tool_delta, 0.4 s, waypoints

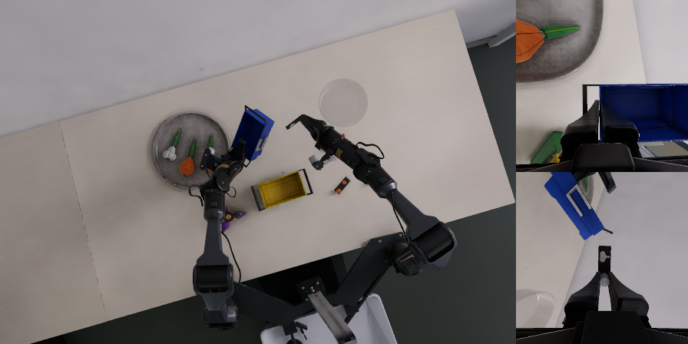R 139 1243 195, -70 35 62, -32 -93 17, 13. L -51 1383 115, 31 81 51, 33 -59 74, 3. Camera 1481, 0 100 4, 100 0 0

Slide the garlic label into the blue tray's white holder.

R550489536496517468487 L500500500500500500497
